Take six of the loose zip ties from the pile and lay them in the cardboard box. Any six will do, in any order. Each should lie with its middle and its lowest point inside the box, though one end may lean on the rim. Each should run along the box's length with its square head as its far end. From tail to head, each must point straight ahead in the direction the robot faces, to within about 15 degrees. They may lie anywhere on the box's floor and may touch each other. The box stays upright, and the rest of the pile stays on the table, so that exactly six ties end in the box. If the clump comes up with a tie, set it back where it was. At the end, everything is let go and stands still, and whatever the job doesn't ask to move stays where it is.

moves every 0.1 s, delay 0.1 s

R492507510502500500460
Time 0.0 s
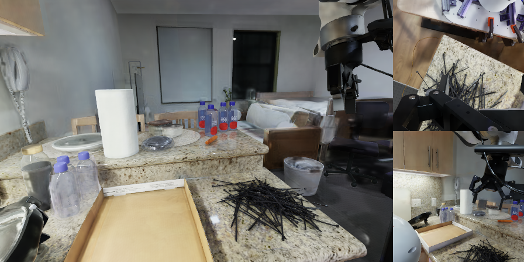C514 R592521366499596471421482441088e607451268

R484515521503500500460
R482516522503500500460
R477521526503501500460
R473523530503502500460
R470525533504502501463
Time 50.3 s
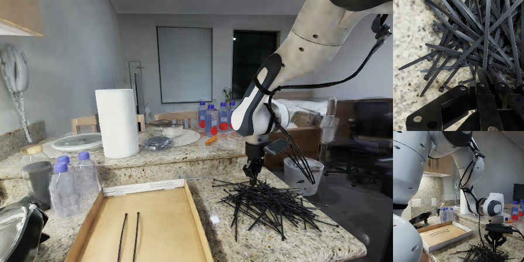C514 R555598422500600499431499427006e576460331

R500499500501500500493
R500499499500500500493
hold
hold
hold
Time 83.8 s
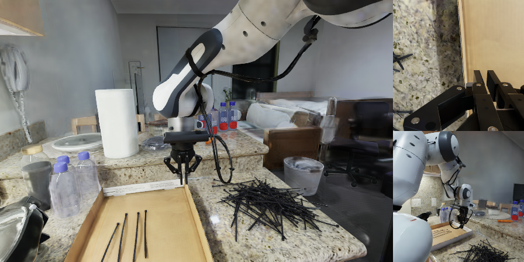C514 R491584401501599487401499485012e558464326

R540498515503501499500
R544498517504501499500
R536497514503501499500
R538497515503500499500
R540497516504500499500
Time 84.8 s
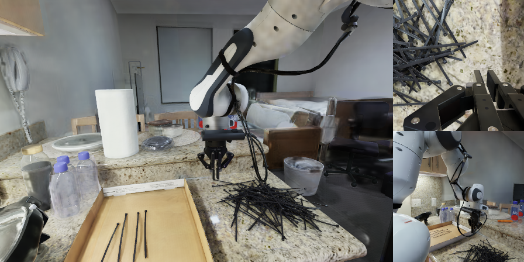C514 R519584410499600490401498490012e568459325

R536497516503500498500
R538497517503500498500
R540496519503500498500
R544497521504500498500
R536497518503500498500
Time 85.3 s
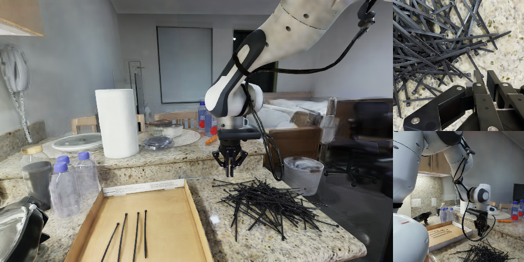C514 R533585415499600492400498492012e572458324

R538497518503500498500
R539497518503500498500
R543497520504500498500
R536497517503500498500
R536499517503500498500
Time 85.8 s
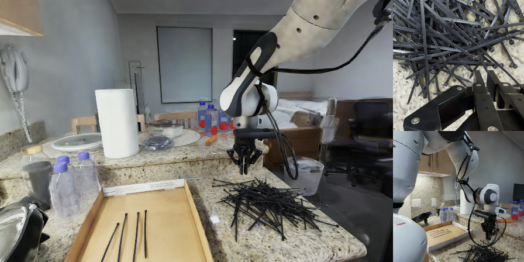C514 R548585420499600495400498494012e575457325

R533500517503500498500
R531502517503500498500
R529502516503500498500
R523502514
R518503513
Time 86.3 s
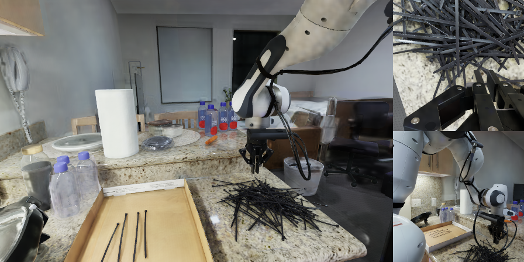C514 R559586423499600497400499495012e578457326

R514504512502500499500
R512505512
R511506512
R510506512502500499500
R509506513
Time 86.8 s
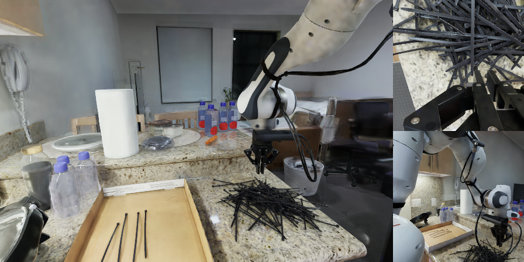C514 R563588424499600498400499495012e579457326

R508506512
R506505512
R504504511
R502503511
R501502510
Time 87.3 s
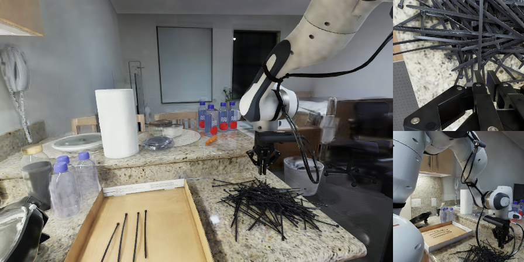C514 R565589425499600499400499496012e579458327

R501501510
R501501510
R501501510
R500501509
R499500507
R498500504
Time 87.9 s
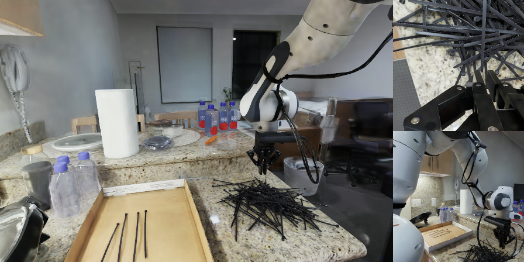C514 R566589427499600500400499495012e578458328

R498500501
hold
R500499498
R500499498
R501499498
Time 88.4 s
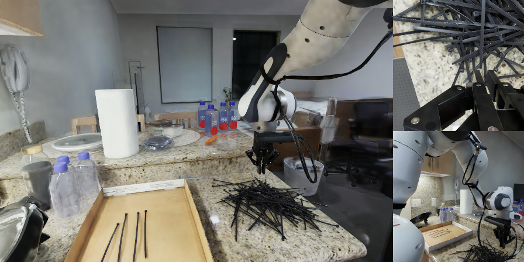C514 R565589428500600500400500495012e578459329

R500499498
R500499498
R500499498
R500499498
R500499498
R500499498
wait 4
R499505499
R498511498
R498512498
R498517498
R498519499
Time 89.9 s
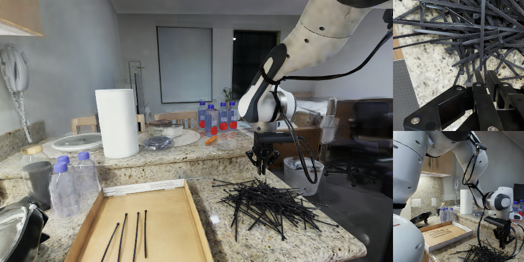C514 R565591427500600499400500496012e577459329

R499520500
R499519502
R499518503502498500500
R498517503503498500500
R498516503503498500500
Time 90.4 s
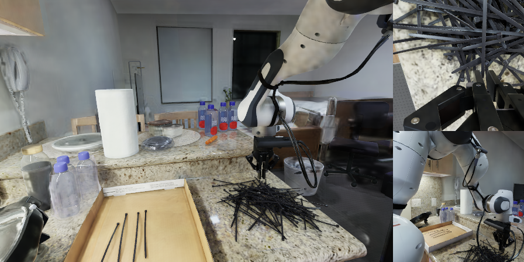C514 R565595426500600498400500496012e576460331

R498516502
R499514502
R499511502
R499509502
R499507502
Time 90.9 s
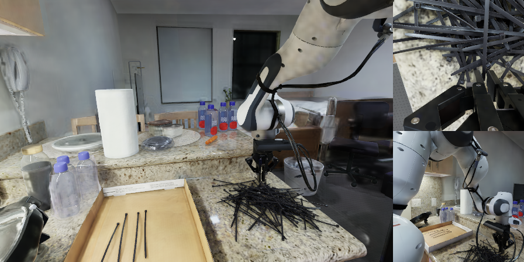C514 R565597426501600498400500496012e576461332

R499507502
R499507502
R499507501
R500505500
R500503500
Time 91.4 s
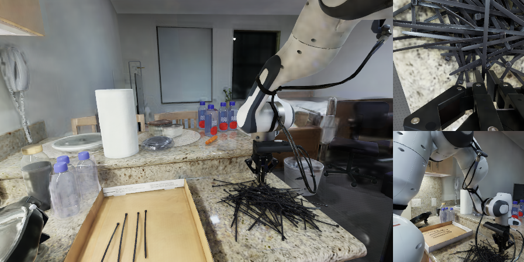C514 R564599427500600500400500494012e575462333

hold
hold
hold
hold
hold
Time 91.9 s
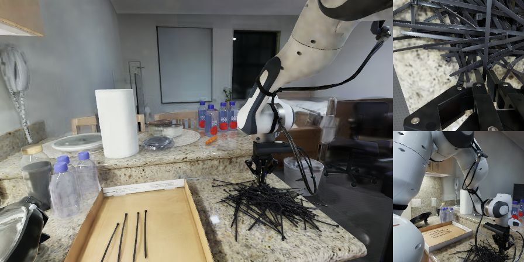C514 R565599427500600500400500494012e575462333

hold
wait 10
R500499500500500500487
R500499500499500500487
R500499500499500500489
hold
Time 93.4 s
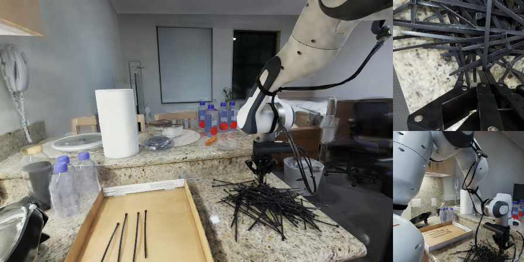C514 R564599427500600500400500494004e576462333

hold
hold
hold
hold
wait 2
R501497500
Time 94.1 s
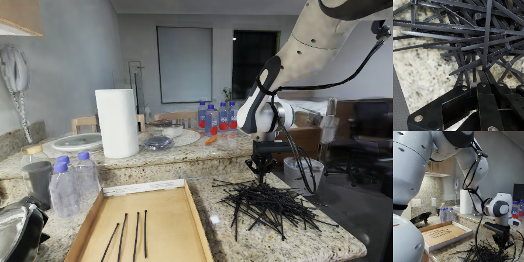C514 R564598427500600499400500494004e576462333

R501494500
R501486500
R501480500
R501471499501492500496
R502464499501483499496
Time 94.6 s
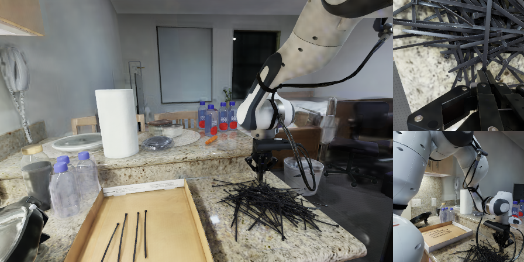C514 R564594427499600499400499493004e577460331

R504462498501476499496
R505461498501473498496
R505466498501472498496
R505471498501472498496
R504482498501480498496
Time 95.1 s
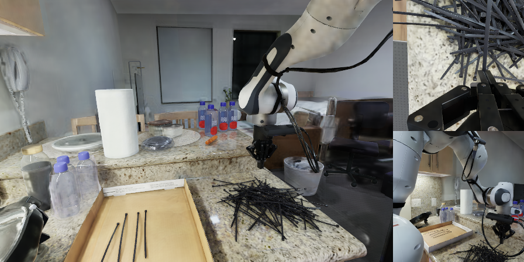C514 R564581427498600499407498462004e580456325

R504491499500488498496
R504497499500494498496
R504501500500496497496
R503501500501498497496
R503501501501498497496
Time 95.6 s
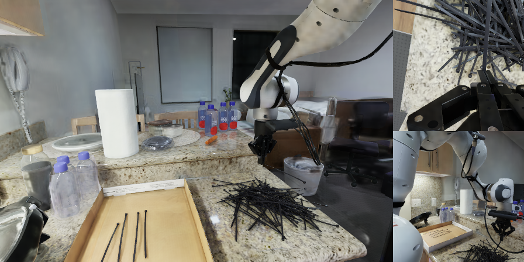C514 R564578427498600499412498453004e581455323

R502501501
R502501501
hold
hold
hold
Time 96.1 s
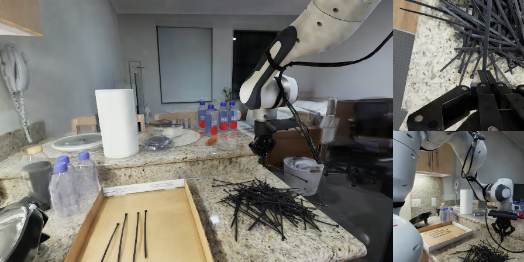C514 R565579427500600499412500452004e581455323

hold
hold
hold
hold
hold
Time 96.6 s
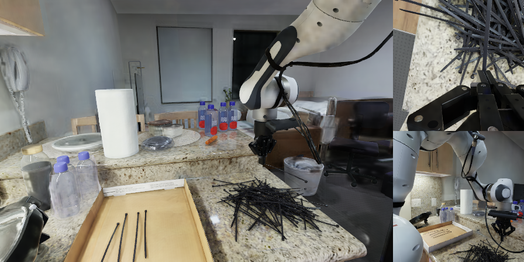C514 R565579427500600499412500453004e581455323

hold
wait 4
R494501494500492500496
R487500488500484500496
R478500480500476501496
R472498473500472501496
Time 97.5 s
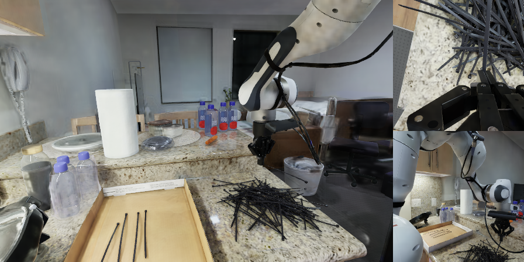C514 R562580426501600500417501444004e581455322

R469496467500470501496
R467494463500470501496
R466493461500470501496
R466493461501470501496
R467493462501470502496
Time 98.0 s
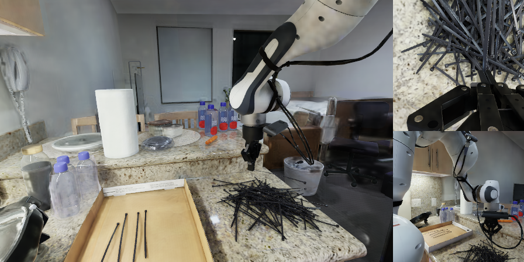C514 R548580414501600499442500419004e580453318

R467494462501469502496
R468494462500469501496
R468494463500469501496
R468494463500470501496
R468494464500470501496
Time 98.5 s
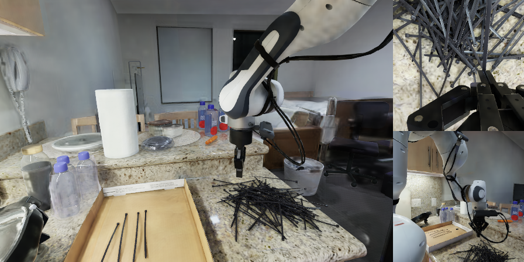C514 R534580402500600499475499403004e580451311

R468495464501470501496
R468495465501470501496
R468495465500470501496
R468495465500470501496
R468495466500470502496
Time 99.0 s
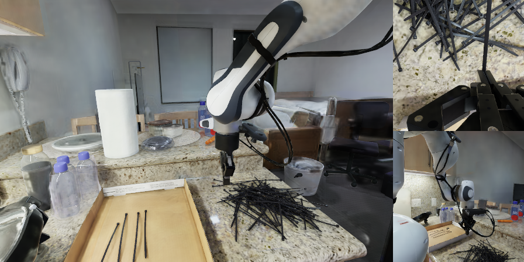C514 R521580389500600499510499401004e579450307

R468495466500470502496
R467495465500470502496
R467495465500470502496
R466495465499470502496
R466495465499470501496
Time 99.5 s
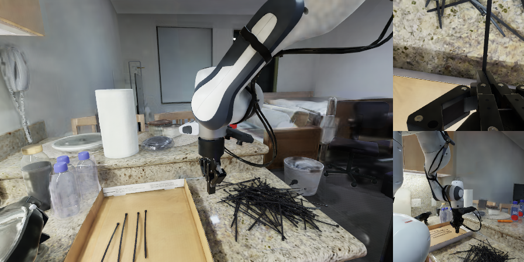C514 R507580377500600500545500411004e577450304

R466495466499470501496
R465495466499470501496
R464495467499470502496
R463495469499470502496
R461496470498470501496
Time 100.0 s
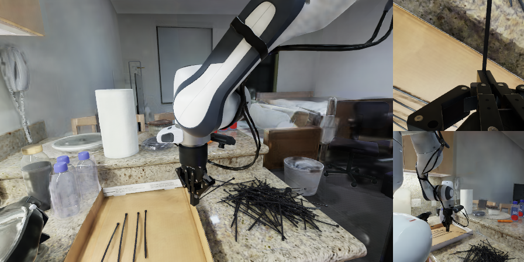C514 R495580363500600500574500433004e575450302

R460497470498470501496
R460504471498471501496
R460510471498471500496
R464520475498470500496
R466528479498470500496
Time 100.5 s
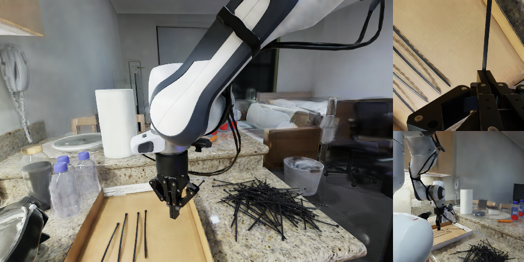C514 R483581351499600500593500463004e571451303

R473535486498470500496
R478537492498472500496
R484529498498478500496
R487525501498480500496
R489520503499480500496
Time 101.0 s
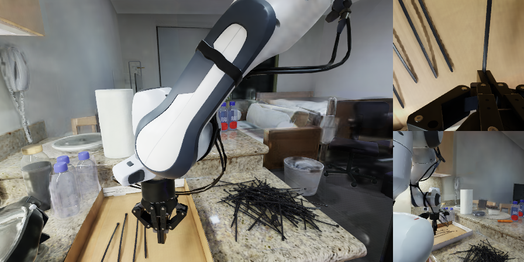C514 R477593346500600498600500493004e563455308

R490517503499481500496
R492512503499486500496
R492510503499486500496
R493509504499485501496
R493509504499484501496
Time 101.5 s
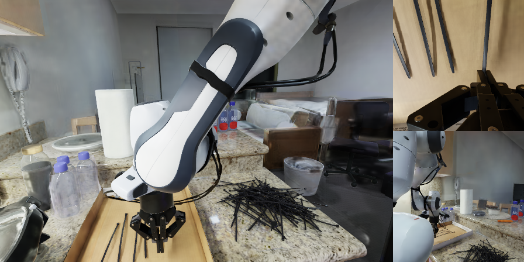C514 R476598346501600498599499511004e560457311

R494509504499485500496
R495510504499489500496
R494510504499493500496
R494507504499496501496
R494505505499497501496
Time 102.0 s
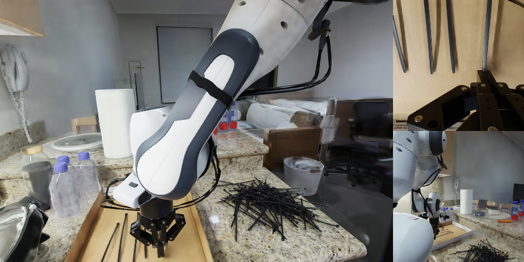C514 R476601346501600498597499522004e558458312

R494502505
R495501505
R495500504
R495500504
R495500503
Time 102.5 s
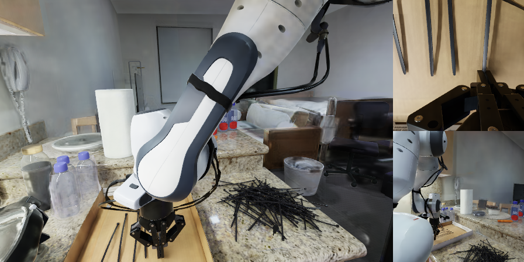C514 R476602346500600498597500524004e558459313

R497501502
hold
hold
R501500498
R501499498
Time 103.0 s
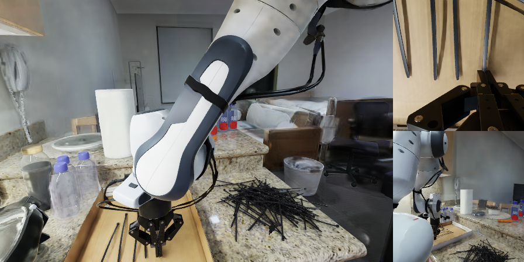C514 R475602347500600498597500525004e557459314

R501498498
R501498498
R501498499
R502498499
R502499499
R502499500
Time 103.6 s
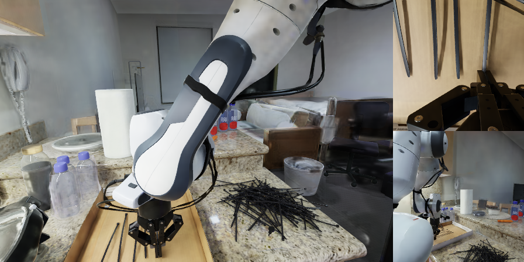C514 R475602347500600497597501524004e557459314

R501498500
hold
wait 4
R501500500500500500514
R501500500500500500509
R501501499500500500509
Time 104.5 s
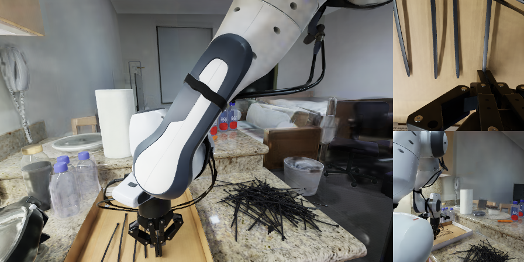C514 R475602347500600497597500524013e557459314

hold
hold
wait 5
R501492500
R500484500
R501471501501508500500
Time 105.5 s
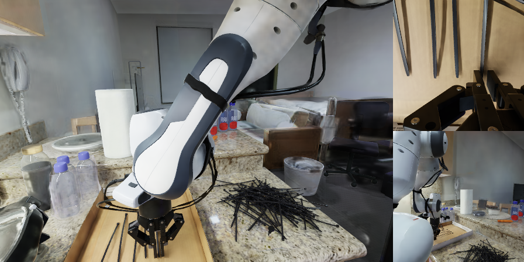C514 R475601347500600497597500524013e558458313

R502460501501516500500
R509453505501523500500
R516451508501527500500
R528459514501528500500
R539469519501529499500
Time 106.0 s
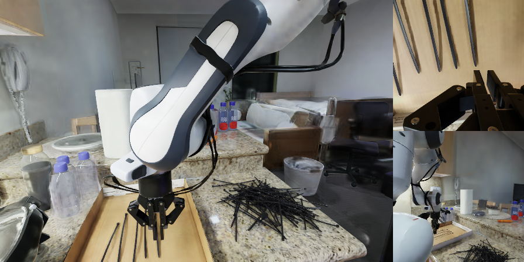C514 R477586348500600497600500501013e565454307

R534482516501522499500
R537491517501522499500
R538497518501524500500
R530499514501520500500
R533499518502521500500
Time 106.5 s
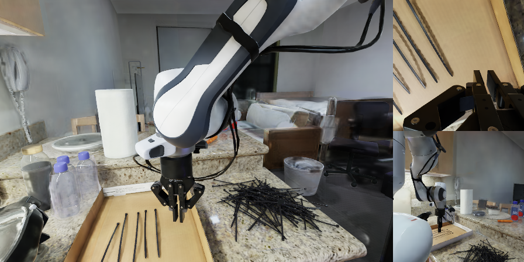C514 R491582354501600497597499475013e573450302

R534498520502523501500
R527498516502519501500
R530498519502521502500
R532499521503523502500
R526499518503519502500
